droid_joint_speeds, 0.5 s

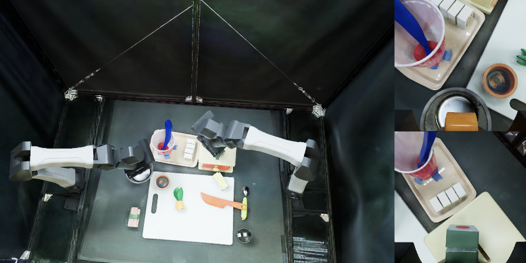R joints -28 100 96 -62 9 20, 132 -108 170, 27 32 -91, 75 -66 0, 34. L joints 18 72 51 -40 -7 -11, 62 198 95, 21 -45 -87, -91 -40 -1, 37. Camera -266 -26 1324, 38 -1 -93, 3 -100 2

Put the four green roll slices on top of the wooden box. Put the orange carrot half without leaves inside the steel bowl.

[0.00, 0.02, 0.00, 0.00, -0.01, 0.00, 0.76, -0.01, 0.02, -0.06, 0.07, -0.04, -0.05, 0.71]
